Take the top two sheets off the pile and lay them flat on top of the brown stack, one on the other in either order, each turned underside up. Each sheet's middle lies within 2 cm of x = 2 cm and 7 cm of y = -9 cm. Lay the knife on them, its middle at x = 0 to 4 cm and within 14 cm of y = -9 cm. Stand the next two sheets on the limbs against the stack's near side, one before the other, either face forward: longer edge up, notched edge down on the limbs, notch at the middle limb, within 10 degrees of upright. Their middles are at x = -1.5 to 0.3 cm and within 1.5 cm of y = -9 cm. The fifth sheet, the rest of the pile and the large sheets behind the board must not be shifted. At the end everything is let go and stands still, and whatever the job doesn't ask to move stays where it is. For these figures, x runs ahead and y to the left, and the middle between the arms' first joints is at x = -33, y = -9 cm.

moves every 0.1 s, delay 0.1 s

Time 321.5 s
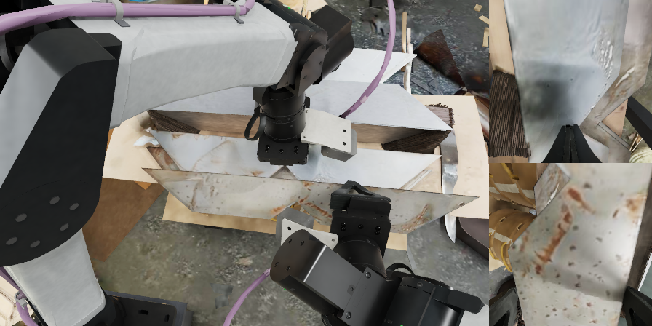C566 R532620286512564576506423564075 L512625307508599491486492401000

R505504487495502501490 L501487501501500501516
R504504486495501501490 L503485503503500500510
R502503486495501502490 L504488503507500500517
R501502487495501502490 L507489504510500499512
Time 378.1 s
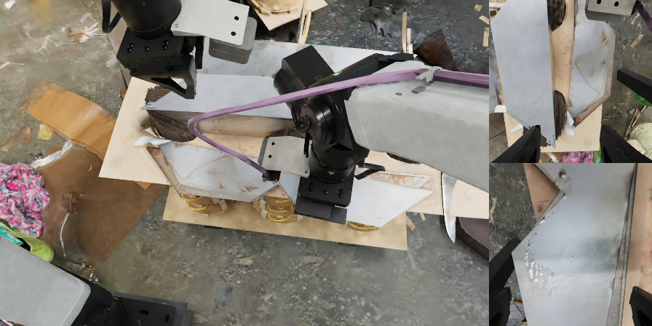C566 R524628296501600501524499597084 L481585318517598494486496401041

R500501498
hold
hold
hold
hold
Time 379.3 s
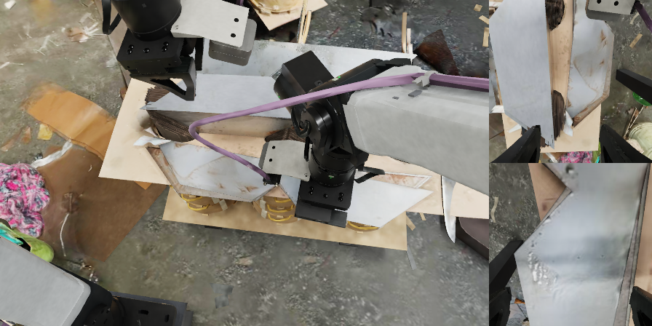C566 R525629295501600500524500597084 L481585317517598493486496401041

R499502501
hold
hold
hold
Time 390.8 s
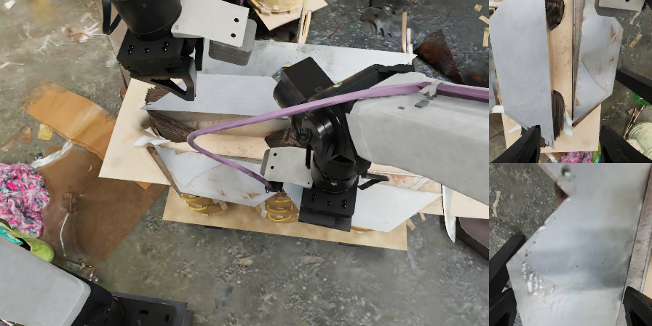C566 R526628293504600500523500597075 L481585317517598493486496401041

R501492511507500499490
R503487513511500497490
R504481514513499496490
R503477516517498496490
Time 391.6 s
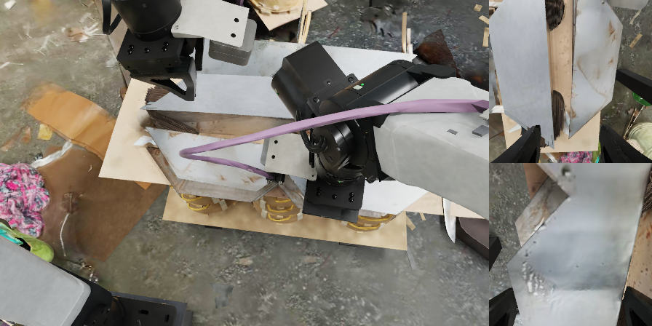C566 R527618297506598520520479596075 L481585317517598493486496401041

R497483521526501498490
R496482521526501499490
R496482521527502499490
R497481520527503499490
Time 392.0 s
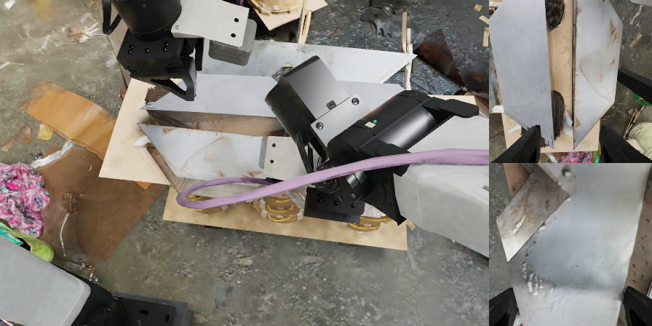C566 R527614299508592538515461591075 L481585317517598493486496401041

R497481519527503499490
R497479519527503500490
R497477519528503500490
R497476519529503500490
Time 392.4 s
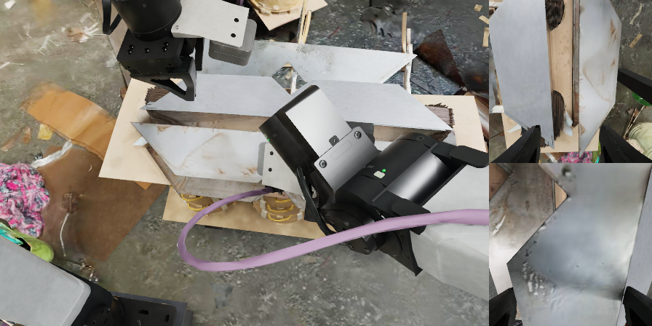C566 R527611300510583554511445583075 L481585317517598493486496401041

R496474520529503501490
R496473520530504501490
R496471521531504502490
R495470520532505503490
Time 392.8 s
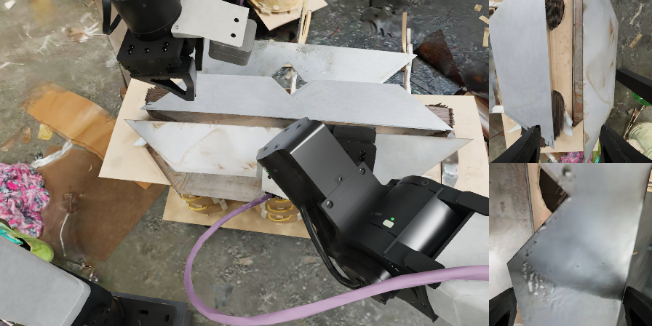C566 R526608301511571569508430571075 L481585317517598493486496401041

R496469519533505504490
R496468518534505505490
R496466517535506506490
R496464515535506507490
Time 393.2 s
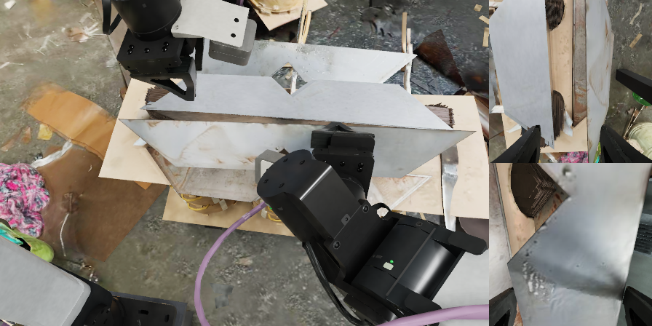C566 R526606303511555583504416555075 L481585317517598493486496401041

R496461514535506508490
R499465511533507509490 L513502497499500501500
R501469508530507508490 L526504494497500501500
R503484504522506505490 L538506491495500501500
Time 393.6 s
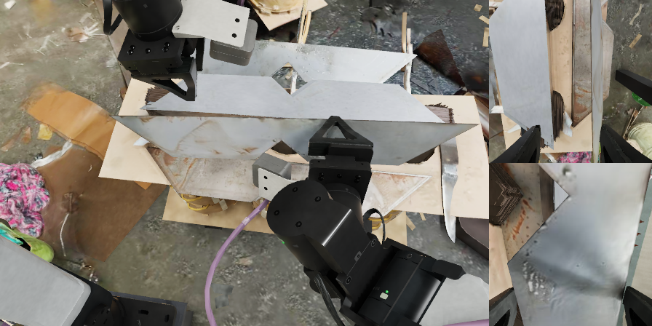C566 R525603305511534593501406534075 L483586317516598492486495401041

R505495501515505503490 L543505491495499501500
R506498500511505503490 L534501494496497500500
R504493500510504505490 L532500493496496500500
R502486501510504508490 L529499493496496500500
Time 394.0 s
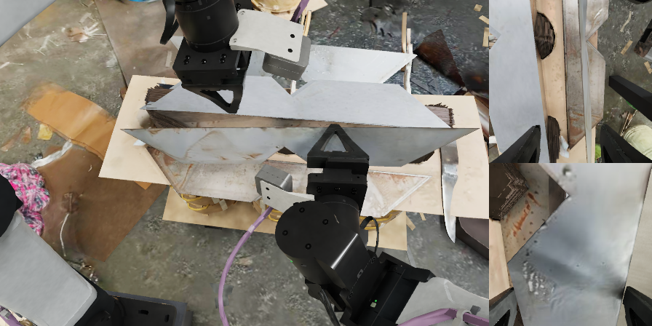C566 R526607304512527595495404528075 L495589314514598487483490402041

R500483502510504509490 L528500493496497500500
R501486502509504509490 L524500492496498500500
R502488501507504508490 L519499493496498500500
R503491500506504507490 L515498494496498500500
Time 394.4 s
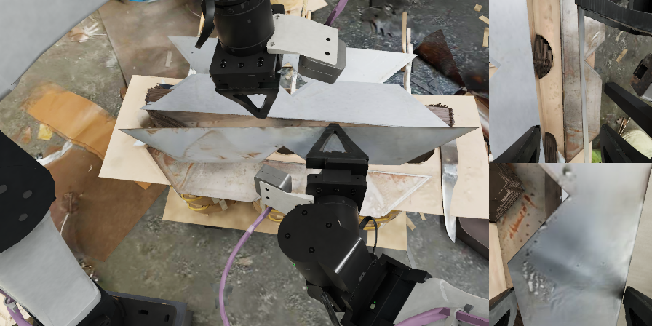C566 R526606304511525596496404526075 L504590312514598484485487402041

R503492500506504506490 L513498495497498500500
R504492500505504506490 L512498495497498500500
R504493500505504506490 L511498495
R504494500505504506490 L511498496
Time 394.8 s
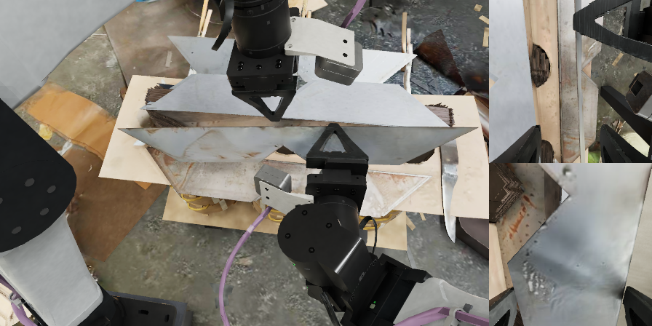C566 R526606304511525596495404526075 L508590311514597482486484402041

R503493500505504506490 L510498496
R504494500505504506490 L509498496498499500500
R504494500505504506490 L507498497
R503493500505504506490 L504497498
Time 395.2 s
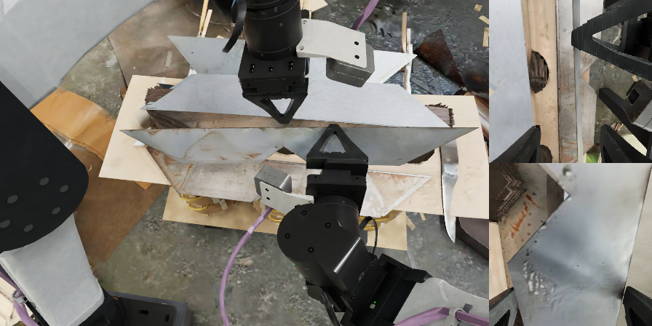C566 R526606304512526596495404526075 L510591311514597482486484402041

R503493500505504506490 L502497498
R503493500505504506490 L502497498
R503492500506504507490 L502497499
R503492500506504507490 L502497499
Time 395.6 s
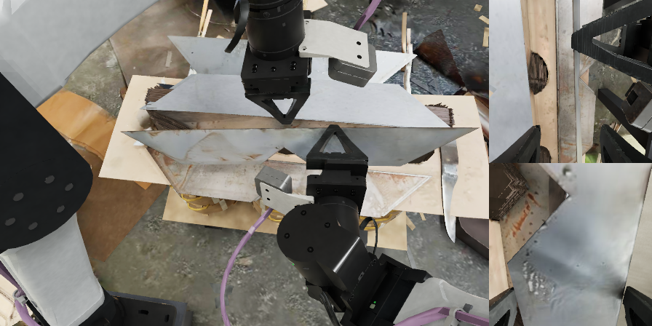C566 R526607304512526596494404527075 L511591310514597481487483402041

R503492500506504507490 L502497499
R503492500506504507490 L502497498
R503492500506504507490 L502497498
R503491500506504507490 L502497499
R502491501506504507490 L502497498
R501491502505503507490 L502497498
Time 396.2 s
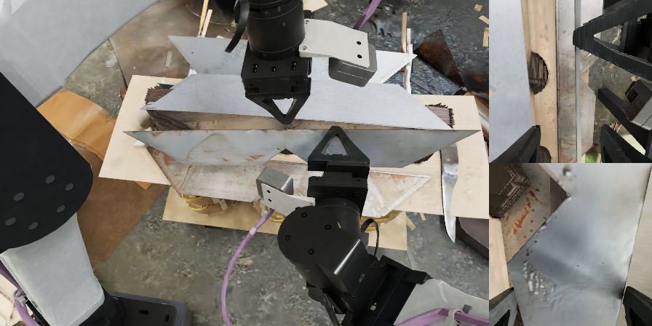C566 R527607304513526596494404527075 L511591311514597481487483402041

R500491502505503507490 L502497498
R499491502505502506490 L502497498
R499491502505502506490 L503502497497500499500
R499491502505502506490 L505508495496500500500
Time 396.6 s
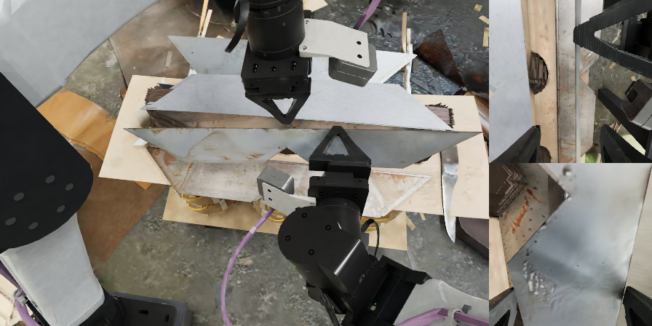C566 R527607304513525596495404526075 L511591310514597481487483402041

R499492502505502506490 L505512494495500500500
R499492502505502506490 L505515493495500501500
R499492502504502506490 L505514494495500500500
R499491501504502506490 L506511496496500500500
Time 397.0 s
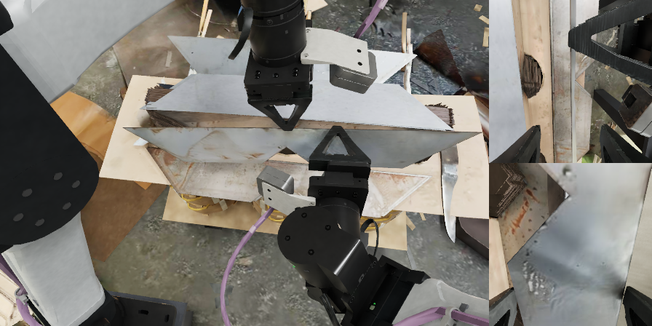C566 R527607304513525596496403526075 L511593309513597478487479403041

R500491501504502506490 L506510496497500499500
R500491501504502505490 L506510496497500500500
R500491502504502505490 L505510495496500500500
R500491502504502505490 L505509496496500500500
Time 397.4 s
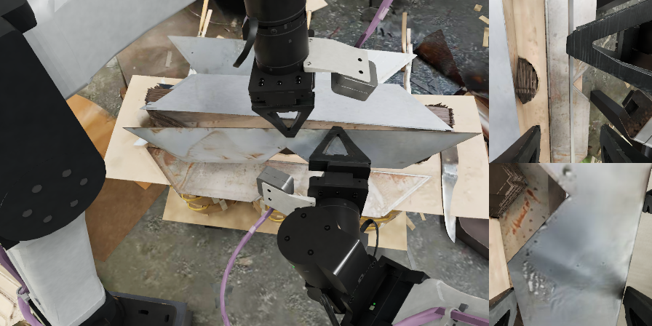C566 R527607304513525596496404526075 L512596308513596475487476404041

R500491502504502505490 L504507497
R499491502504502505490 L503505497
R500491502504502505490 L502503497
R499491502504502505490 L502503497
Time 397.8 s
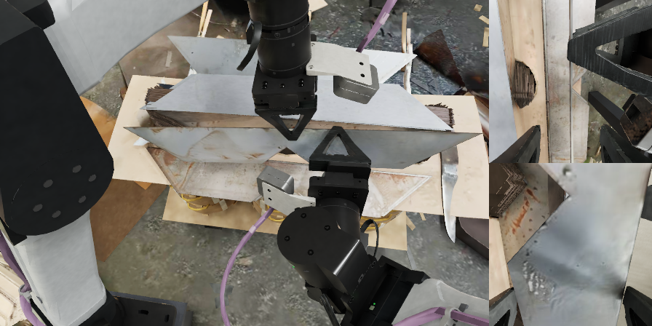C566 R527607304514525596496403526075 L513598308513595473487474404041

R499491502504501505490 L502503497
R499491502504501505490 L502502498
R499491502504501505490 L502502498
R499491502504501505490 L502502498
R498491502504501505490 L502502498
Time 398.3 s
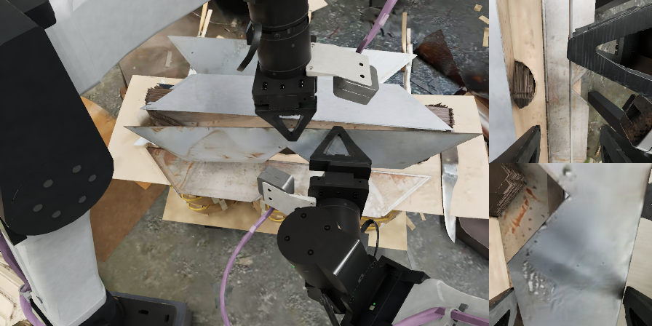C566 R527607304514525596496403526075 L513598308513595473487474404041

R499492501504501505490 L502502498
R499494501503501504490 L502502498
R500495501502501503490 L502502498
R500497500 L501502498
